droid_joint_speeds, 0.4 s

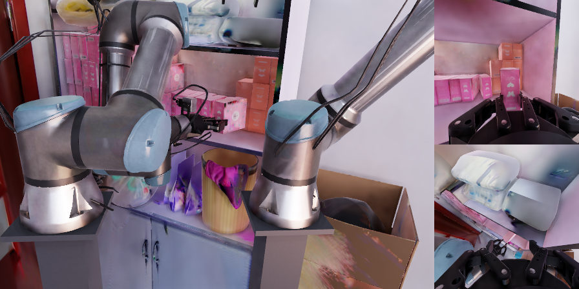R joints -43 -53 -109 -85 68 -136, 377 -163 450, 52 1 -85, -2 -100 -3, 88. L joints -98 -151 -134 99 50 -176, 441 -138 85, 67 -74 -8, -74 -67 1, 37. Camera -564 -3 373, 93 -12 -35, -11 -99 5

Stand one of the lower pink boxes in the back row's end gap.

[0.00, 0.00, 0.00, 0.00, 0.00, 0.00, 0.00, 0.83, 0.23, -0.33, 0.13, -0.45, -0.01, 1.00]
